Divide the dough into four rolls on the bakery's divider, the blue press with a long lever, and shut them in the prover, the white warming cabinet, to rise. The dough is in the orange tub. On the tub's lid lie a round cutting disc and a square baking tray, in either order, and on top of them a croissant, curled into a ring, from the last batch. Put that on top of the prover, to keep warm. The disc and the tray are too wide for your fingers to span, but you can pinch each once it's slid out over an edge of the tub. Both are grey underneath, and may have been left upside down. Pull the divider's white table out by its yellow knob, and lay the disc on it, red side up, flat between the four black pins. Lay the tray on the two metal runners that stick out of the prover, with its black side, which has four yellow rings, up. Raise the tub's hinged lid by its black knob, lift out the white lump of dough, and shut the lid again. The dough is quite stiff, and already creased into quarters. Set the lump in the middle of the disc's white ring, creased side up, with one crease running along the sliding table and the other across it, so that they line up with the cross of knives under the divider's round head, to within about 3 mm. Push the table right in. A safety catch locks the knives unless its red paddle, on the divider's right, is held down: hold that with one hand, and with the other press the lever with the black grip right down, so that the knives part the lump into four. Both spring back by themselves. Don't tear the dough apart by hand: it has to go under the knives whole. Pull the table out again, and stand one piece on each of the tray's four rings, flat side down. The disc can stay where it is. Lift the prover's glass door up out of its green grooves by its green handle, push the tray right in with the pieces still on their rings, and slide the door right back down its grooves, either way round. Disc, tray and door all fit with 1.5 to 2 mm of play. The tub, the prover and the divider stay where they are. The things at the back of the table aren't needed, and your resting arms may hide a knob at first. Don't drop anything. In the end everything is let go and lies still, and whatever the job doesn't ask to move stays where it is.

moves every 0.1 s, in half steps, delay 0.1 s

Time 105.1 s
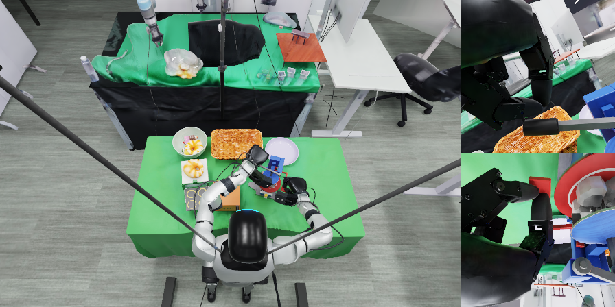C558 R571784378478595520480475595000e587735312 L534747399501592539417522449000e482728344

R500512491
R499508494
R500504496
hold
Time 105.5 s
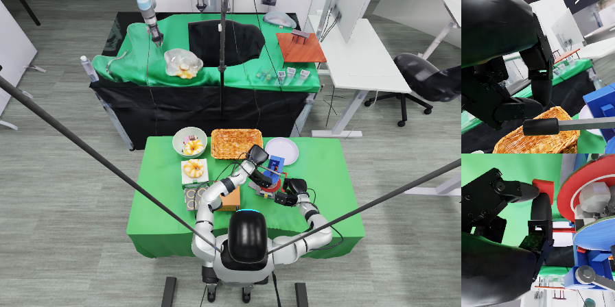C558 R571785377479596519480477595000e587735312 L534748399501592539417522449000e482728344

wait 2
L496512500
L494524501
L487540505
L480548509
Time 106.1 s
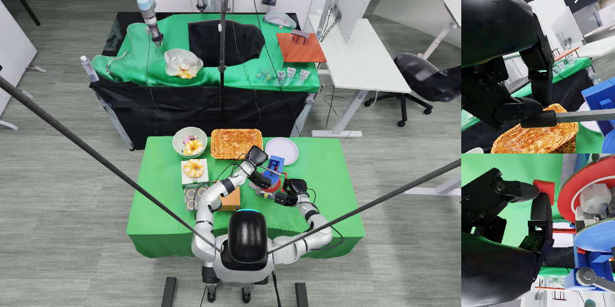C558 R571785377479596518480477595000e587735312 L533751399501593538417522449000e482729343

L481558506
L484560504
L488554502
L491550500
